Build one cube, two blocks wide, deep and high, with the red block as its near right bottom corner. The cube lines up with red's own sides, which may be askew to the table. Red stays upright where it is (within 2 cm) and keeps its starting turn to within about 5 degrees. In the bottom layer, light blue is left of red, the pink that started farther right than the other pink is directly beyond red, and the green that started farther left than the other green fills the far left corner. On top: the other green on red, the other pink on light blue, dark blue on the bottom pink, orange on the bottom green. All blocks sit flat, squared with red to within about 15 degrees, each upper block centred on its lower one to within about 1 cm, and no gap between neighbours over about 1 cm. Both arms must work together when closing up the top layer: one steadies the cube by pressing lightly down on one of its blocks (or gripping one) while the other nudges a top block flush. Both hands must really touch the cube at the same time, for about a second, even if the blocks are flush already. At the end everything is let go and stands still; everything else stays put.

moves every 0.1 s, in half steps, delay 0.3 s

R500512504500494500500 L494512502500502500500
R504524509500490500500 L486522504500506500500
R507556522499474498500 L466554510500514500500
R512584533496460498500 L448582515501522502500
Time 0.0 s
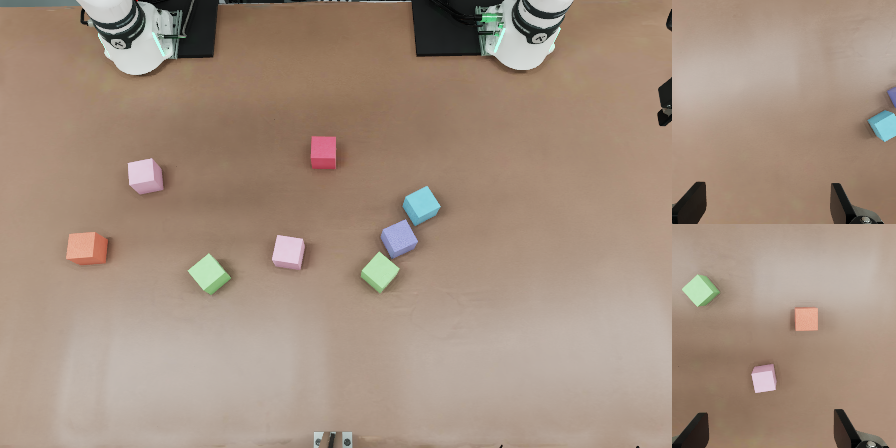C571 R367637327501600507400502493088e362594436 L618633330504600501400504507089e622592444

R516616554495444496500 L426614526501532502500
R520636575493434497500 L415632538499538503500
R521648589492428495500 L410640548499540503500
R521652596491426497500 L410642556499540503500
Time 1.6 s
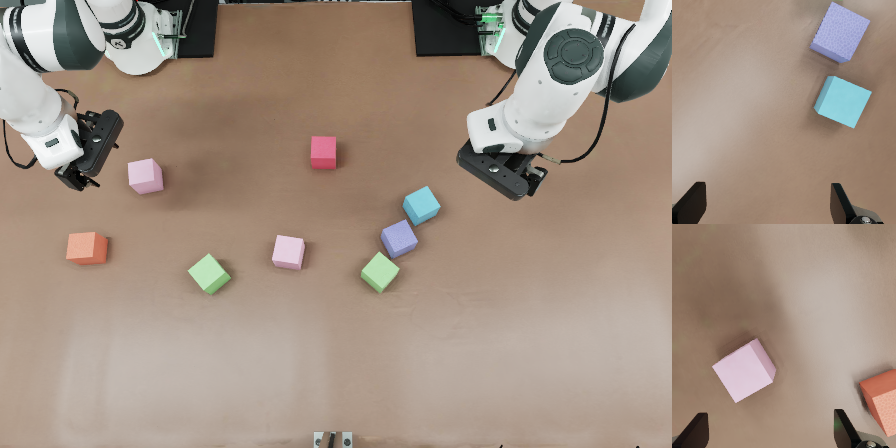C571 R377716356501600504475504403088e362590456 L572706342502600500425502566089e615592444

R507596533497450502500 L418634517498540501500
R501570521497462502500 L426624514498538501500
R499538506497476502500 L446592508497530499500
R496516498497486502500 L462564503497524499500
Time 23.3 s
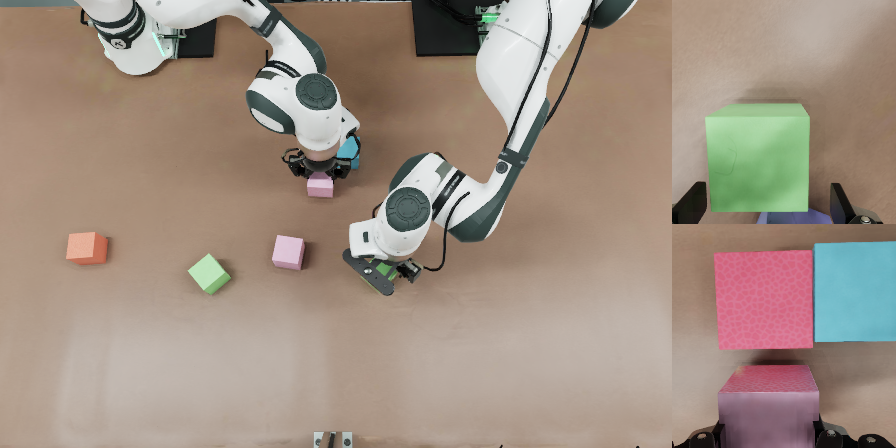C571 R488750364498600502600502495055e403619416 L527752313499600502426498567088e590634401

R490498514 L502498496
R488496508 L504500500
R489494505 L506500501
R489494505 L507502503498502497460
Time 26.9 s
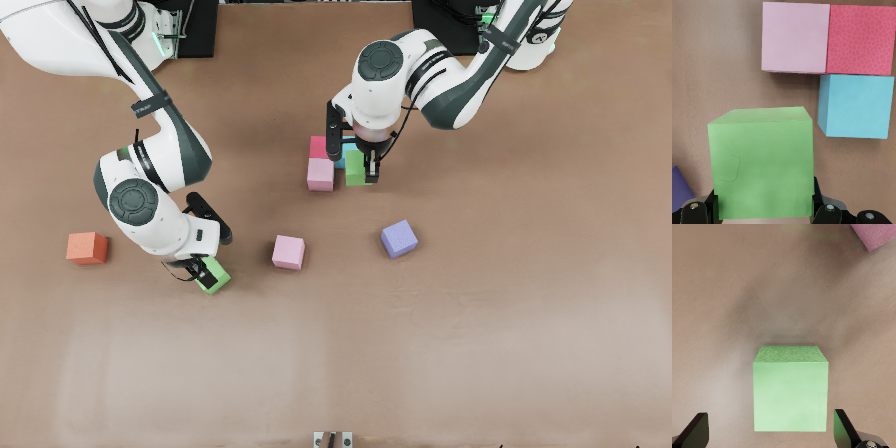C571 R422741307497600498569501427088e380617405 L517732364501600501503499600059e597603427

R532512491505502492500 L490488492
R530512491506500494500 L490488492
R521508489 L493490493
R511504488 L494494494
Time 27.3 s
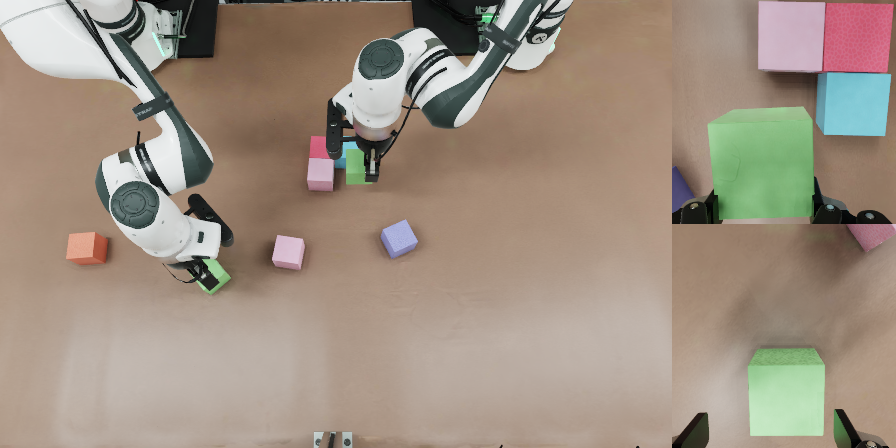C571 R423742307498600498568500427088e380618404 L518732364501600501504499600059e597603427

R503498491 L495496496
R500496496 L494500499
R496494500 L494502499
R495494503 L496502500
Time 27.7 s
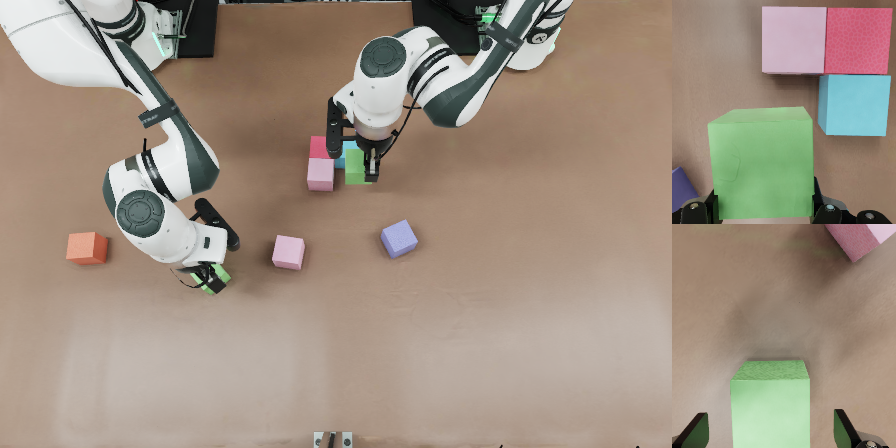C571 R426744306500600500568500426088e382620402 L517730363500600500504500600059e598603427

R496496505
R496496505 L498504501
R496496505 L498504501
R496496505 L498504501
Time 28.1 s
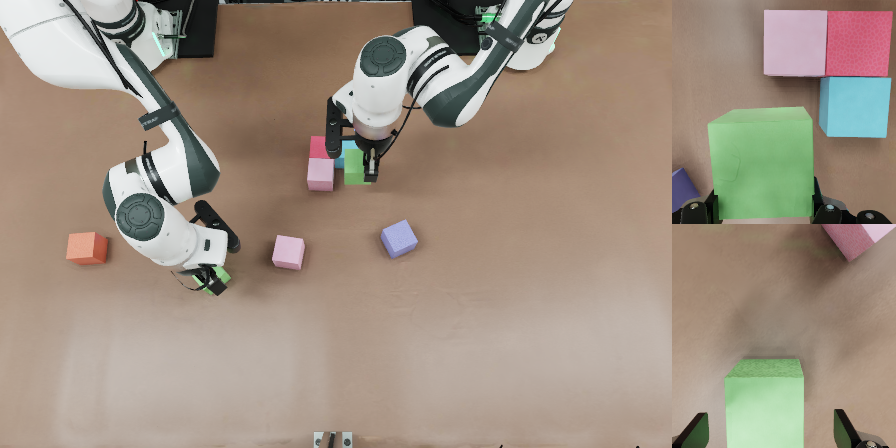C571 R426744305500600500568500427088e382621402 L517730363500600500504500600059e598603427

R496496505 L498504501
R496496505 L498504501
R497496507 L498504501
R497496507 L497504499
R499496506 L497504499
R499496506
R497498507
R498498504
hold
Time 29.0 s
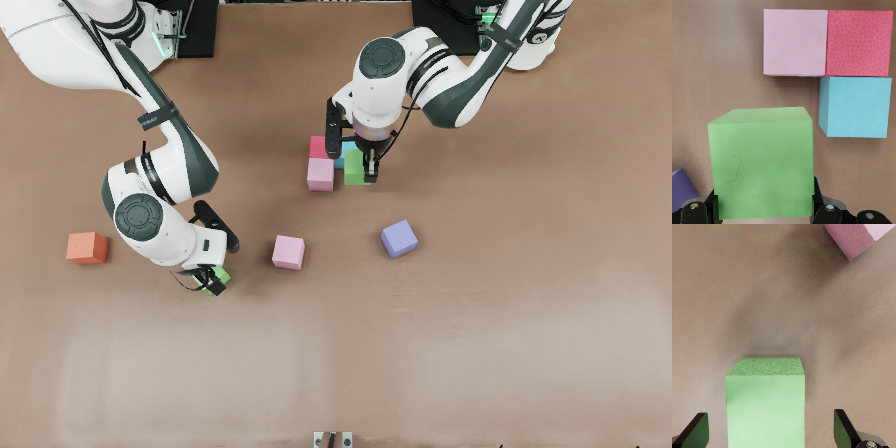C571 R426743305500600500568500427088e381621402 L517730363500600501504499600059e598603427

hold
hold
hold
hold
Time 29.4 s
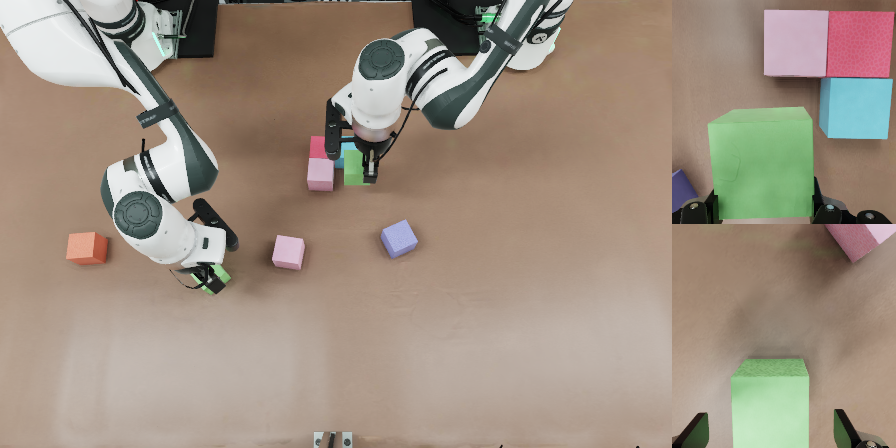C571 R426743306500600501568501427088e381620402 L516730363500600501504499600059e598603427

L504506500500506500490
L511516498500512500490
L512542497500514500490
L514568496500512500490
L512588492498508501490
L509600492497506502490
L502592503497504502490
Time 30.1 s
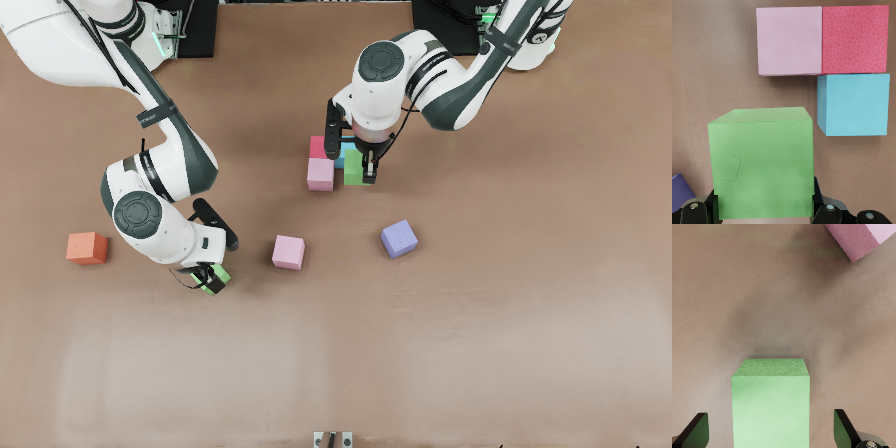C571 R426743306500600501568501427088e381620402 L517732363500600502508498600059e597604426

L497578514
L489552524
L488530529494500502490
L488516529493500500490
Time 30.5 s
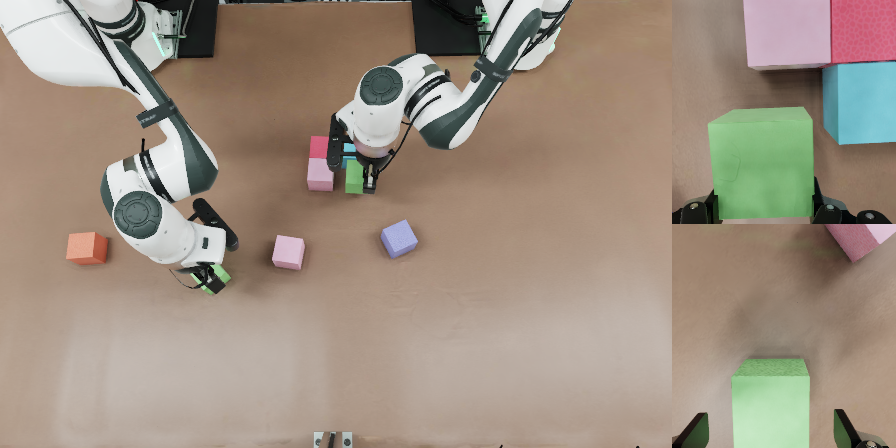C571 R426743306500600501568501427088e381620402 L518745363500600503511497599059e595609420

L493510526493498500490
L499506517491498501490
L505504508492498503490
L510504501494498502490
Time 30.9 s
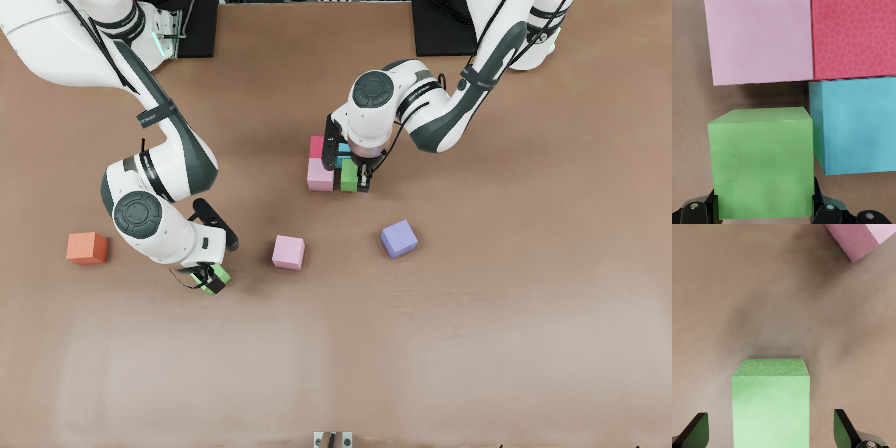C571 R426743306500600501568501427088e381620402 L515751367501600504512496599059e592612418

L513502499494498502490
L513502499494498502490
L512502500494498502490
L511500502
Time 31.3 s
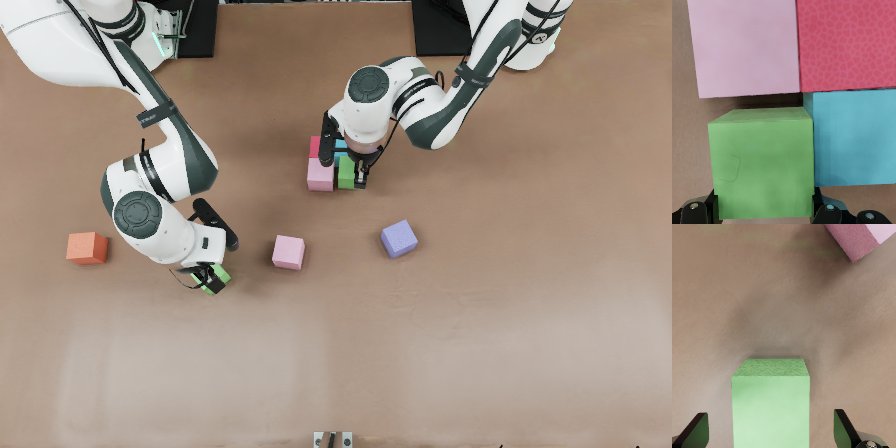C571 R426743306500600501568501427088e381620402 L514751369501600503512497599059e591612419

L509496503
L507496503497500499530
L506496501497500499530
L504496500500500500530
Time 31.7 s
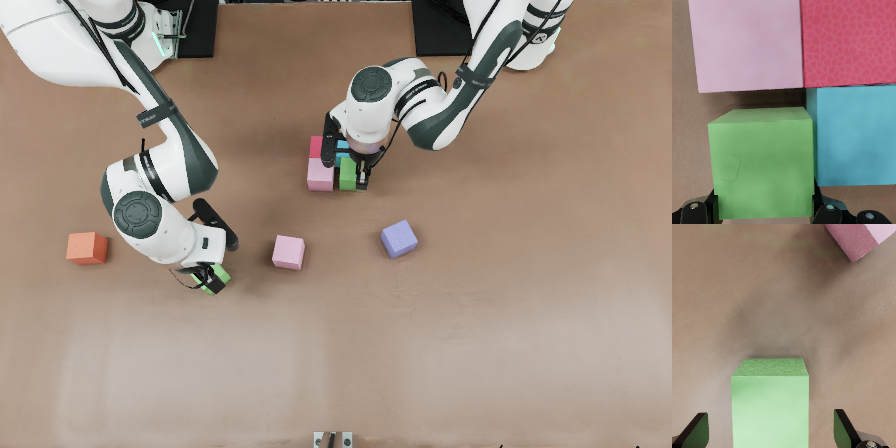C571 R426743306500600500568500427088e381620402 L514753369500600502511498599059e591611419

L502496499500500500521
L511496498500500500508
L518496498
L537496498
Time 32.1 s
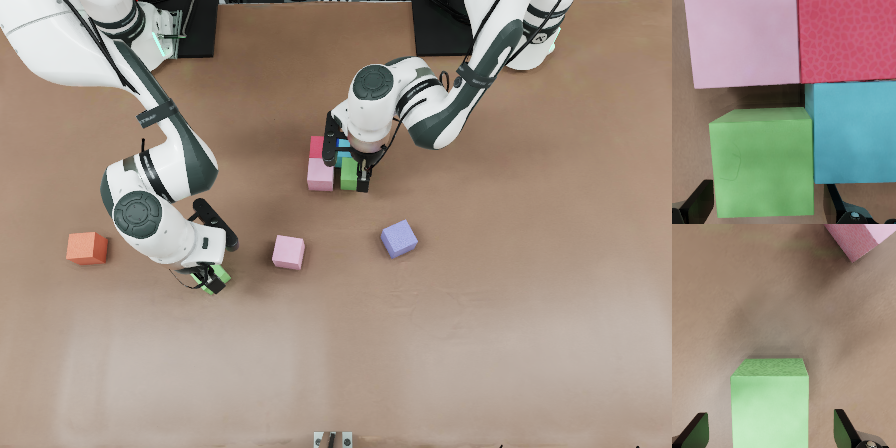C571 R426743306500600500568500427088e381620402 L515753369500600501511499599085e592611419

L553496497
L554496496500502500460
L550494496500504500460
L534494497500504500460
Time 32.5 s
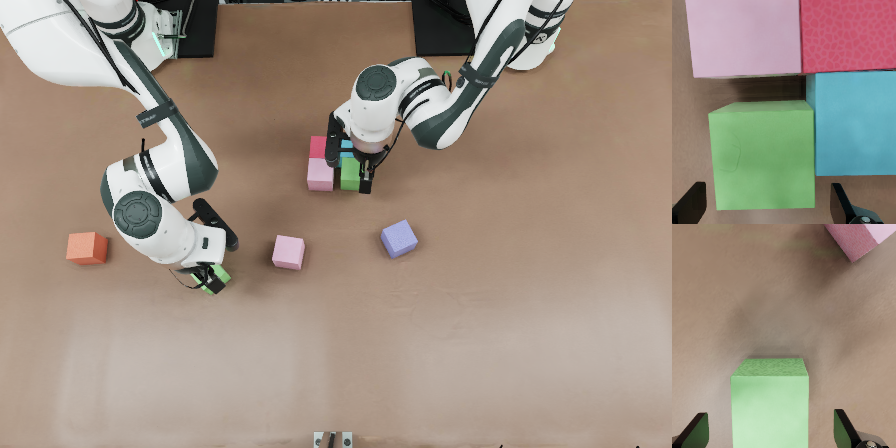C571 R426743306500600500568500427088e381620402 L517753369500600500511500599089e592611420

L519492500501504502460
L507494500501504502473
L503494501501506502481
L494494499
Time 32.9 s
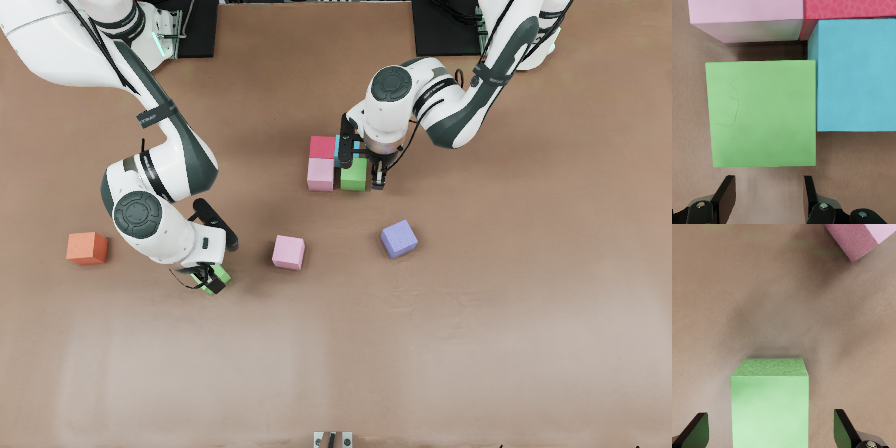C571 R426743306500600500568500427088e381620402 L524753368501600500509500600049e595609420

L486494500
L474494500
L464496499
L458496498
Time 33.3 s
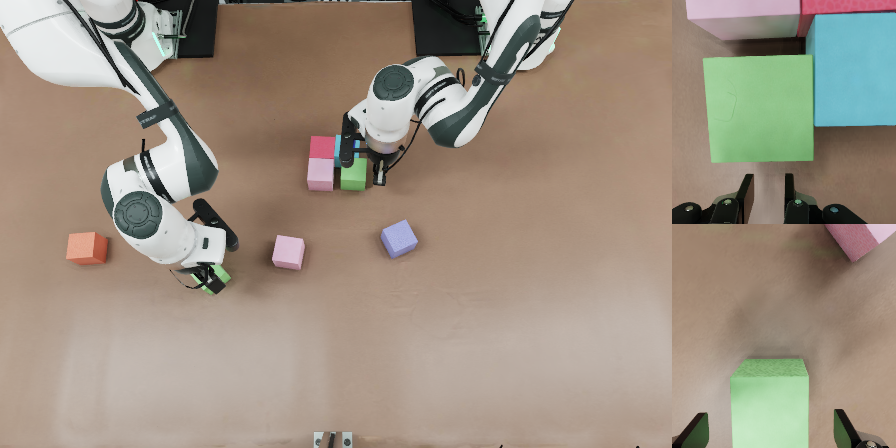C571 R426743306500600500568500427088e381620402 L524753368500600500510500599026e595608421

L457498496
L459500495
L459504495
L462508496
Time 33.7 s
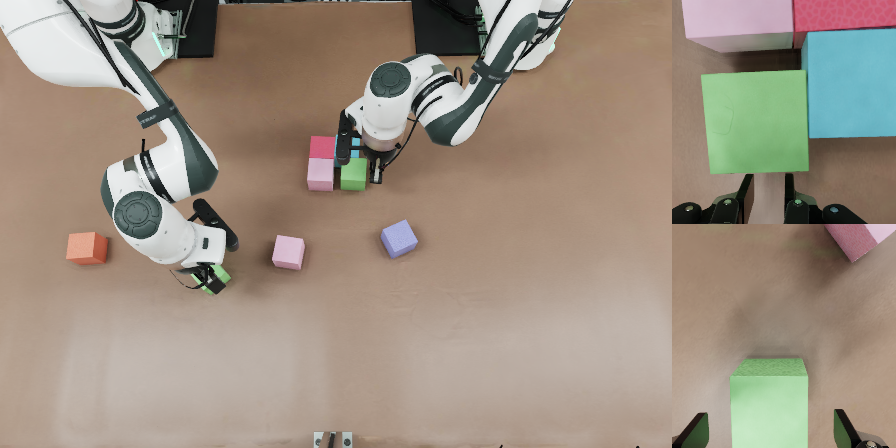C571 R426743306500600500568500427088e381620402 L521752369499600499512501599026e595608421

L462512496505498497500
L465514497505496497500
L466516496505496497500
L471516495505498497500
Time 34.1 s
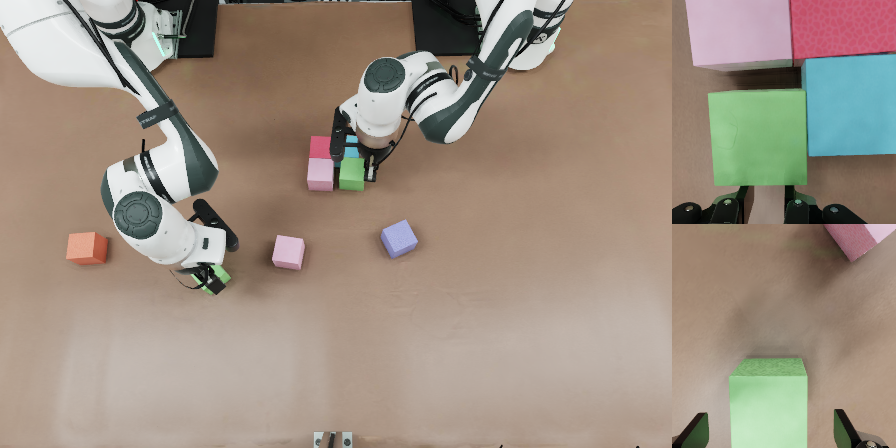C571 R426743306500600500568500427088e381620402 L518751369499600498513502599026e594608422

L475516495
L480514494
L482514495
L482514495
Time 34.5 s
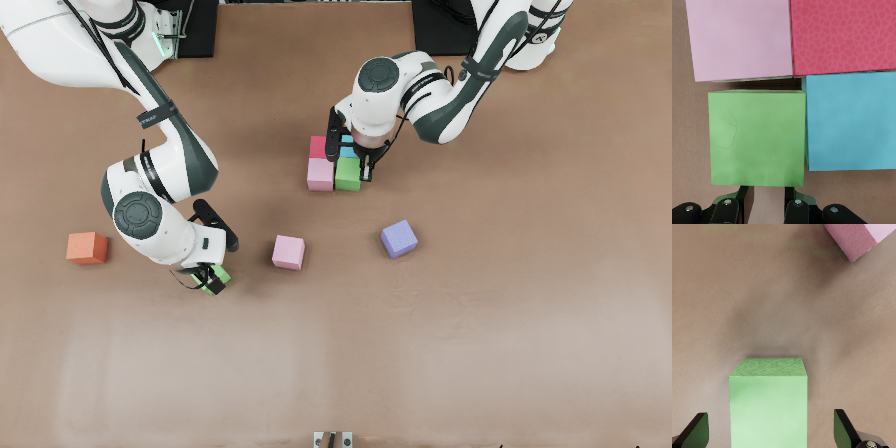C571 R426743306500600500568500427088e381621402 L516751369499600499513501599026e593609421

L482512495
L484508494
L490504495
L495500496
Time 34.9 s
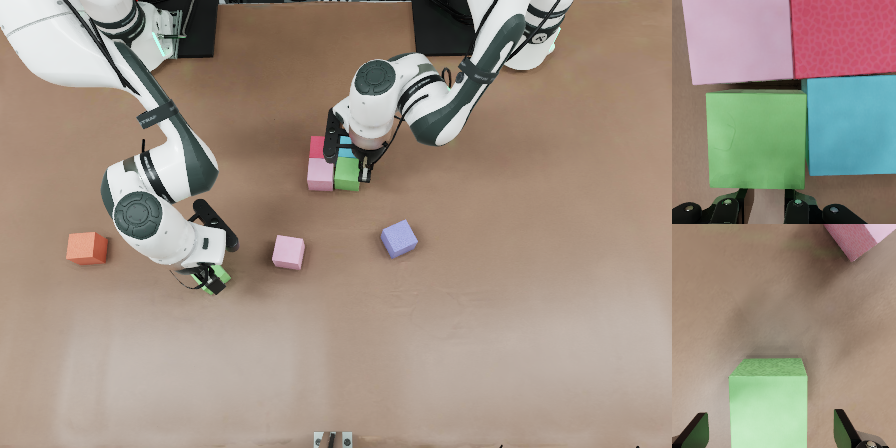C571 R426743306500600500568500427088e381621402 L515752369500600500512500599026e592610420

L499496498
L503494501
L504494502
L504494502
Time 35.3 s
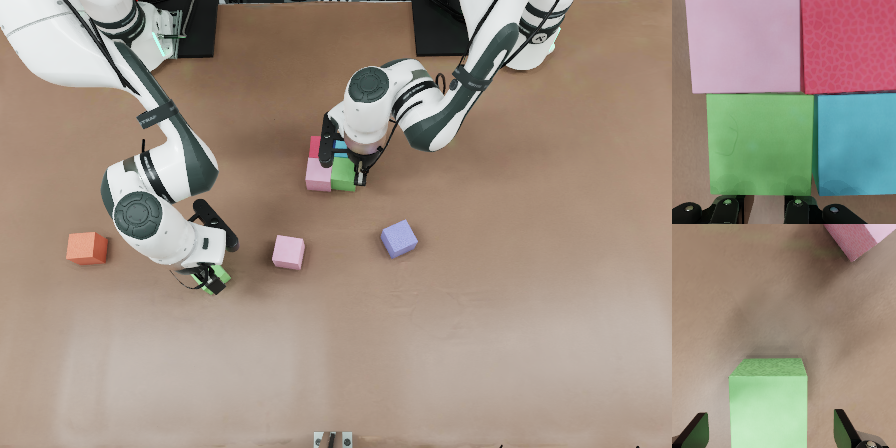C571 R426743306500600500568500427088e381621402 L513753368500600501512499599026e591612418

L506494501
L506494501
L506496501
L506496501
L506496501
R496506500 L513492501
R490512499500502500500 L522490500
R490524499 L529488501
R490534499 L537486502
R493542497 L533478503
R495546496 L525470505
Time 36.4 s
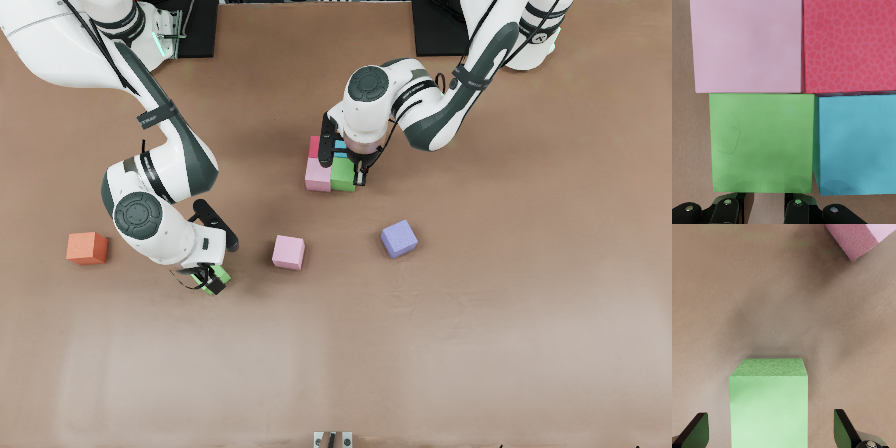C571 R426744306500600501568500427088e381621402 L513752368500600501512499599026e591612419

R501540497 L517442504
R501534497 L514416503501506502500
R501520497 L526412474503530501500
R501510494 L536418446504550502500
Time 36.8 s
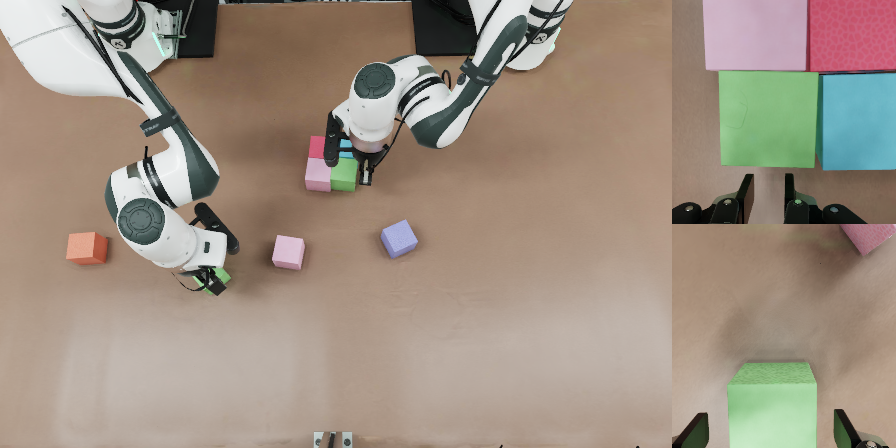C571 R425749306500600502568501427088e381623400 L516750367501600500511500599026e593610420

R501502494 L547446418507568503540
R500500493 L547474399508576505540
R500500493496502500460 L540496391509582503540
R500500496496502500460 L531508390510584505540
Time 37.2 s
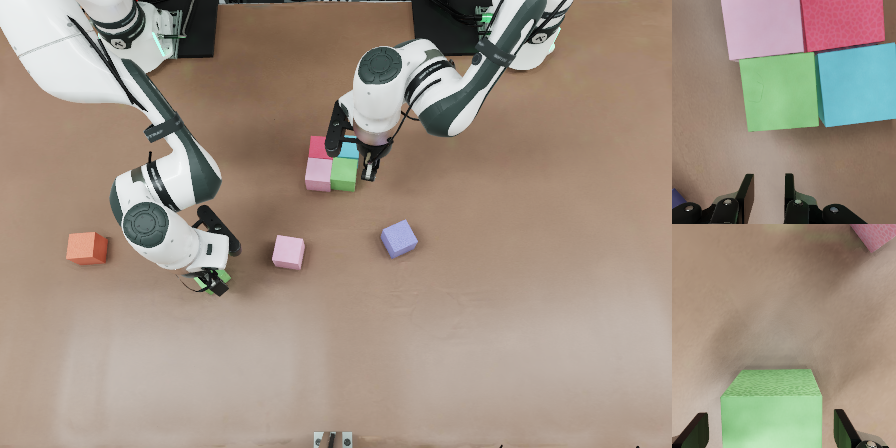C571 R425752307500600502568501427088e382625399 L520737362503600497526502596027e598605424

R498502497497502502460 L521518389510584505534
R497502499498500501460 L517526385508584505521
R498502501498500501460 L514542392508576505508
R499504503500500500460 L512556400506570506500
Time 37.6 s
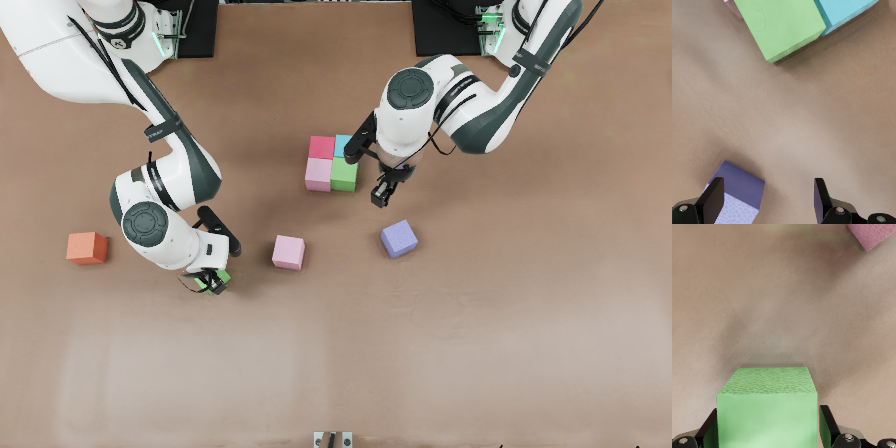C571 R425752306501600501568500426065e382625399 L530733346503600498563500578074e603606420

R498492504500500500460 L501562431506548506500
R498480504 L491564456506530506500
R500446507 L482548476505516504500
R502412511500502500490 L479532485503510505500
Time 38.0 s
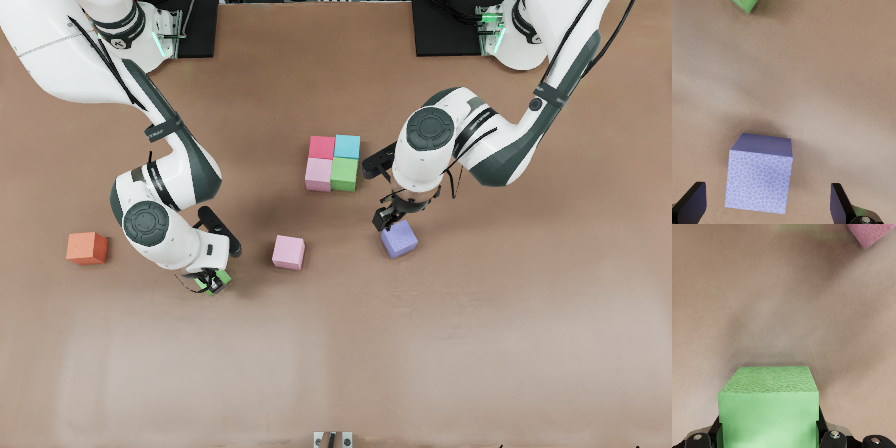C571 R425752305500600500568500426059e382624399 L536736332503600498587499550089e605611412

R527394547501512502490 L480518487502508506500
R549388587503522501490 L484512489500506504500
R570410628504528502490 L485512488500506504500
R579434656506532501490 L486512490502506503500
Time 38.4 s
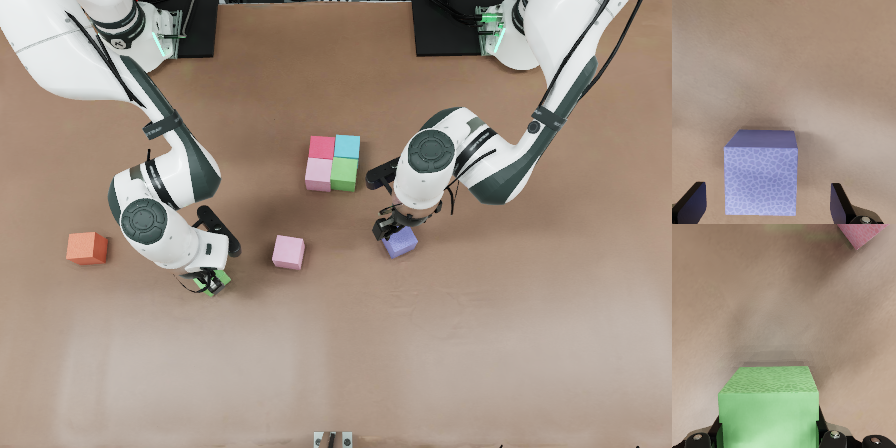C571 R426748305501600499567499426059e382623401 L536741329502600500590498544089e606616407

R576452667506534501490 L487514491502504503500
R572460665504536500490 L490514492
R571462659502538499490 L492510495
R569462653502538499490 L496506498
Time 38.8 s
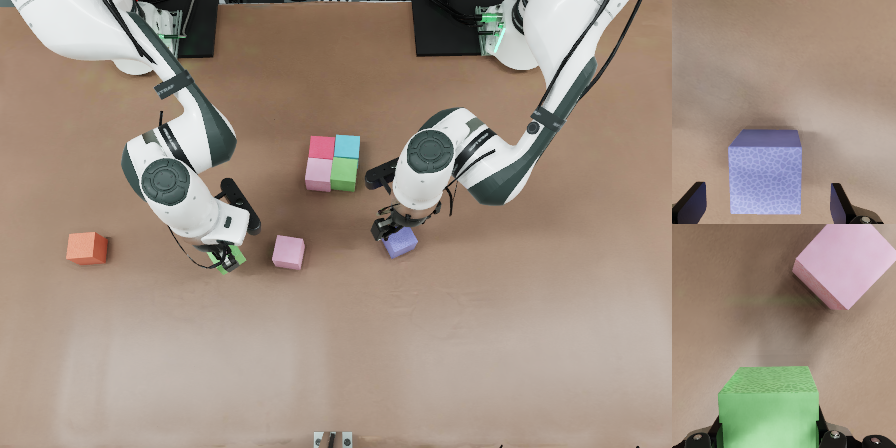C571 R439737318500600498556499417059e384614409 L535741328502600500591498542089e605617407

R571460652502538499490
R572460649501538497490 L501496502
R574460645501538497490 L501494502
R574460645501538497490 L502494503
